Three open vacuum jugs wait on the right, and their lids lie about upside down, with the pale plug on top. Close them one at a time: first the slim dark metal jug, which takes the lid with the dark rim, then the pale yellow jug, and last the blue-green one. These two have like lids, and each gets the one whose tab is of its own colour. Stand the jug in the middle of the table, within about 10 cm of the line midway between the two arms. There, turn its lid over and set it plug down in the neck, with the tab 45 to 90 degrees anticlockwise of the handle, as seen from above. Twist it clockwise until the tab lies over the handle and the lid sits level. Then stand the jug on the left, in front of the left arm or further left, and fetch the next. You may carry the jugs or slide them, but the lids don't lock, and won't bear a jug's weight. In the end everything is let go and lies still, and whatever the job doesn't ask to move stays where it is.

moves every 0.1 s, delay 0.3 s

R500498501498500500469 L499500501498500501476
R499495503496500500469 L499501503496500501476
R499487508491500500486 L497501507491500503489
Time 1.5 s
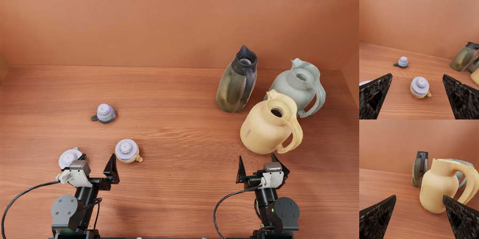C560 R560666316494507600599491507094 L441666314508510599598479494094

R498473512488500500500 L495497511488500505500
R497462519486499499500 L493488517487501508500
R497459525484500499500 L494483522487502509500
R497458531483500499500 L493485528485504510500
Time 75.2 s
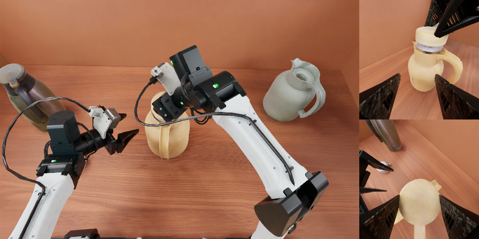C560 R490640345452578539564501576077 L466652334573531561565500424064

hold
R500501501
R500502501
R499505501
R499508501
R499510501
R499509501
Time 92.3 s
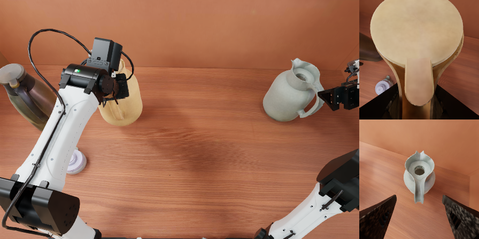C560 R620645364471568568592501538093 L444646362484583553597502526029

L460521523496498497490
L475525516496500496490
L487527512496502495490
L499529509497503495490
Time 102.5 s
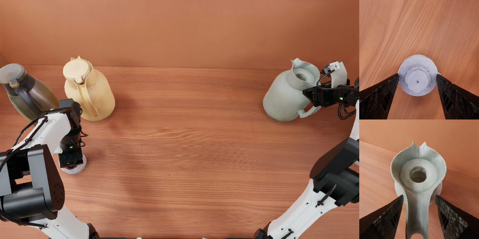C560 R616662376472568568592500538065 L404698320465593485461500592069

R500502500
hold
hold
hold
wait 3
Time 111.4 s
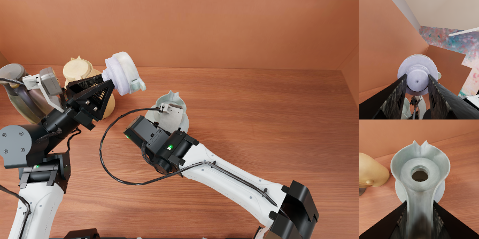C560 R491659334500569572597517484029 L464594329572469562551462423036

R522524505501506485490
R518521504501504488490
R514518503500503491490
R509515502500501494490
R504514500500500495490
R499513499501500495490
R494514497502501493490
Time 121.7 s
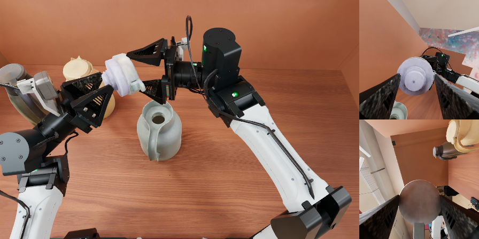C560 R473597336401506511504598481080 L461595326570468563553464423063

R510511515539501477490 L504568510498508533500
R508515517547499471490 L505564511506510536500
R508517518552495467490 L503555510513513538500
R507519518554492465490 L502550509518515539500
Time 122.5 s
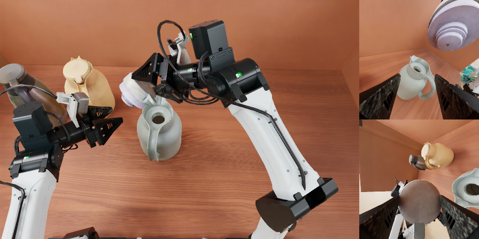C560 R478613338417552521556578527080 L458641331580526554560468427063

R512520518538482461490 L498508508516511517500
R512520517533483465490 L499500507511507509500
R511519514524488474490 L500496505507504504500
R510520510517492481490 L501495503504503501500
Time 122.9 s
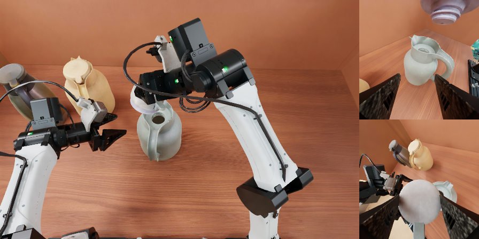C560 R481622341439573531571533562080 L458652333578543546553493416063

R509523506510495489490 L502495503502502499500
R509516500508497495490 L502494503502502499500
R508509496506498499490 L502495502
R507507495505499500490 L502496501
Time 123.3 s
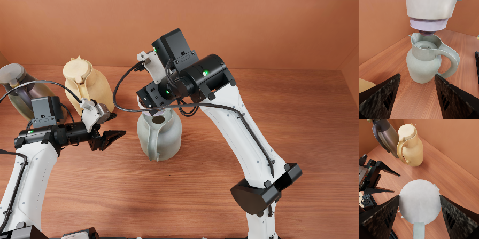C560 R482634345453580537568506573080 L457653333577544546552500414063

R505503496504499501490 L502497500
R504500497 L502498500
R503493497503500501490 L501498499
R503487497503500502490
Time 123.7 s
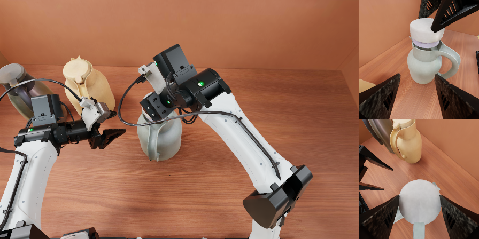C560 R483641345454580539567502574080 L457652334577544546551501414063

R503485498504500502490
R502485498504499502490
R502485498503499502490
R502485498503500502490
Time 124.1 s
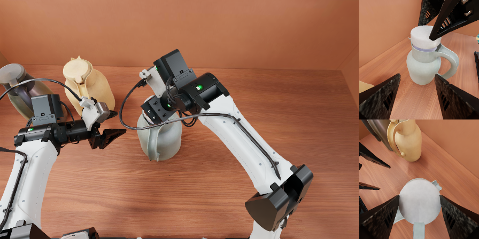C560 R483643345455580539567502574080 L458651334578543546550500414063

R502486498503500502490
R501489499503500502490
R500493500
hold
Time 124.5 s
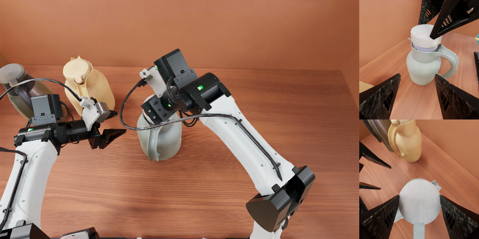C560 R484641344454579540567502574080 L458651334578543545550500414063

R500502501
R499502501
R499503501
R499503501
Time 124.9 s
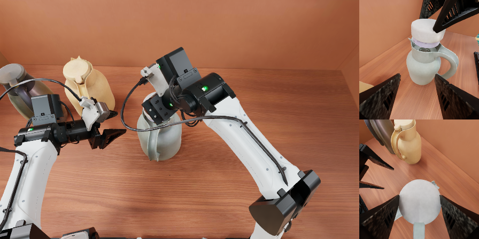C560 R484639344453578542567501574080 L458651334578543545550500414063

R499503500
R500503500
R500503500
R500503500
R500503500
R500503500
R500503500
R500503500
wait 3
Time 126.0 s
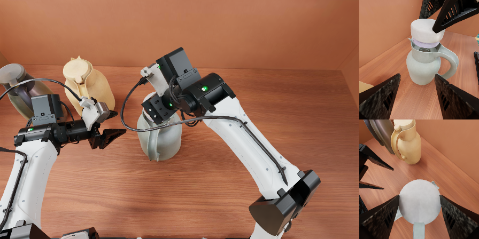C560 R484639344453578541567501574080 L458651334578543545550500414063

hold
R500502500
R499502500499499501490
R499504500
R498506500499499502490
R498508499
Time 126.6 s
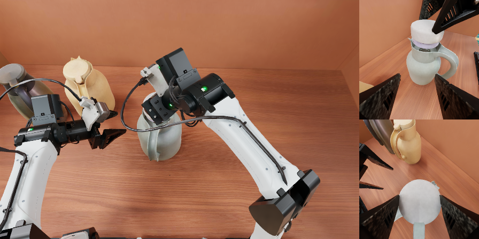C560 R484640344453578541567501574080 L458651334578543545550500414063

R499507498498498502490
R499502498499498503490
R498501497499498503490
R499501498
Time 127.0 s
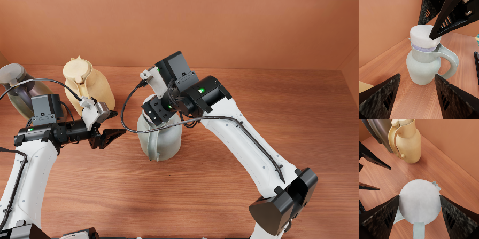C560 R483644345453579541567501574080 L458651334578543545550500414063

R500499498
R500499498
R500499498
R500497498
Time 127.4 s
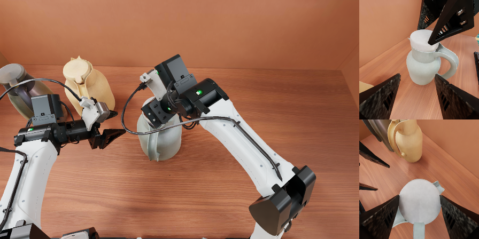C560 R483646345453579539566502575080 L458651334578543545550500414063

R500496499
R500498499
R500498499
R501502499
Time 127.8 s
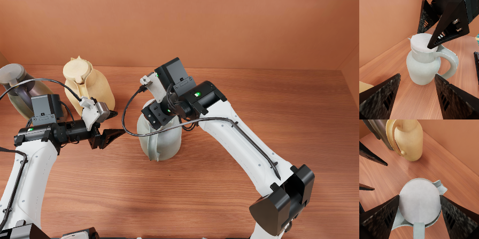C560 R482649344453579539566503575080 L458651334578543545550500414063

R500504499
R500505499
R500508499
R500510499
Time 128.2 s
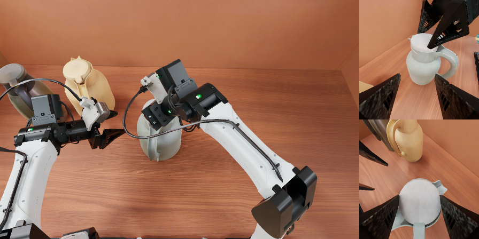C560 R482649344451578540566502575080 L458651334578543545550500414063

R500500500500500500490
hold
hold
hold
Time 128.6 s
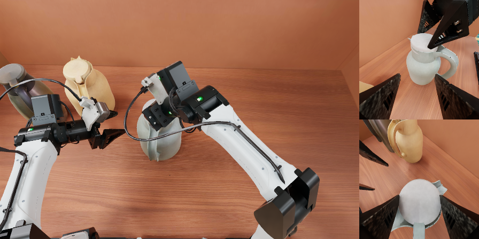C560 R482649344450576541566502575080 L458651334578543545550500414063

R501500501500503500490
R501500501500506500490
R502500501500514501490
R504501502500523501490
R506501502499530501490
R509501503499534501490
R510501503499537501490
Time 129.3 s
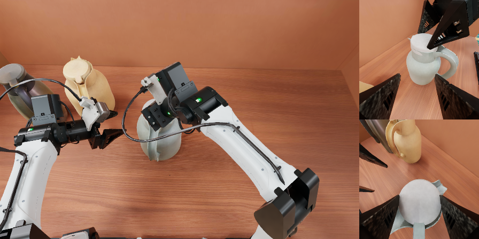C560 R482648344454576545572502570080 L458651334578543545550500414063

R510501503499539502490
R509501504499540502490
R507501505500540502490
R503501505501537503490
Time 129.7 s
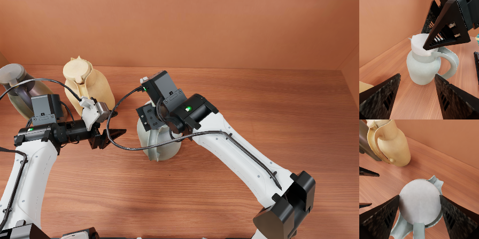C560 R483648344470577557590502544080 L458651334578543545550500414063

R503501505502535504490
R502501505502529504490
R502501506502523503490
R501501506502515503490
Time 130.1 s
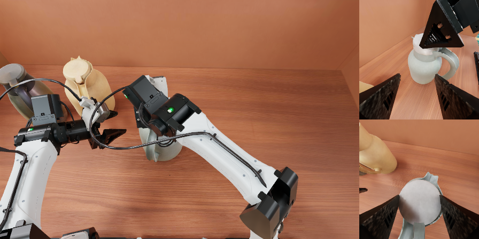C560 R485648343493578562599501511080 L458651334578543545550500414063

R501501506503510502490
R501501504502506501490
R501501504502504500490
R500501504502503499490
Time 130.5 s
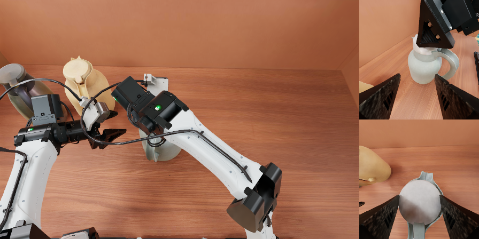C560 R485648344501578563600503495080 L458651334578543545550500414063

R500501504502503499490
R500501503501503499490
R501501503
R500501502
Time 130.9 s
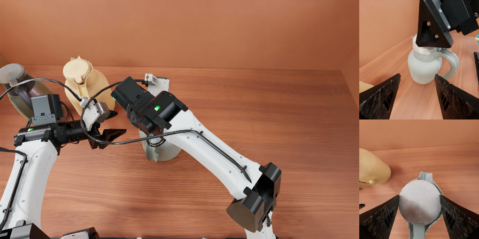C560 R485648344502577564600503493080 L458651334578543545550500414063

hold
hold
hold
hold
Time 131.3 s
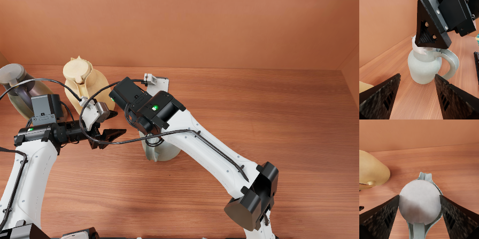C560 R485648344503577564600503491080 L458651334578543545550500414063

hold
R500501499500501500490
R501501499500502500490
R503501498500506501490
R504501498500509501490
R504501498501509501490
R504501498501508500490
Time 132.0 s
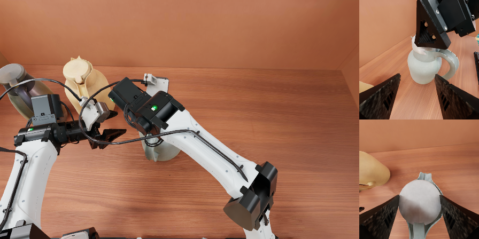C560 R485648344505577564599503489080 L458651334578543545550500414063

R504501498500506500490
R504501499500504499490
R503501499
R503501499
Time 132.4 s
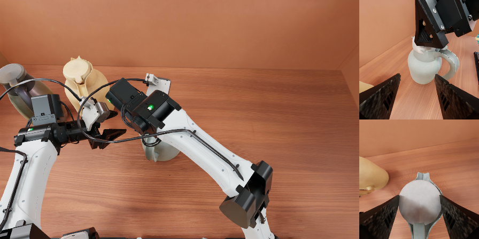C560 R485648344509576564598505481080 L458651334578543545550500414063

R503501499
R502501498
R502501499
hold
